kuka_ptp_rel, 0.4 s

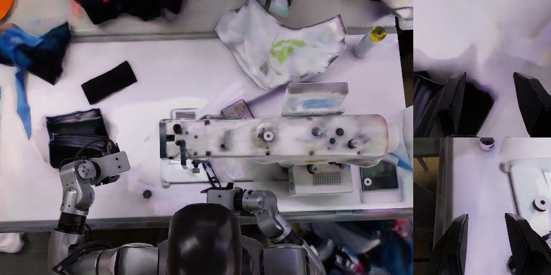R joints -2 -24 31 -37 -19 30 62, 123 13 53, 3 80 -60, 100 -5 -2, 32. L joints -1 65 6 -15 5 25 -74, 209 252 51, 17 -31 -94, -96 -28 -8, 45. Camera 125 8 1104, 15 0 -99, 0 -100 0

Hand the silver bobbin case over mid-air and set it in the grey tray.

R: GRIP(30.8)
L: PTP_REL {A1 -10.83, A2 8.18, A3 -32.98, A4 -28.20, A5 18.92, A6 21.71, A7 -3.56}
L: GRIP(45.4)
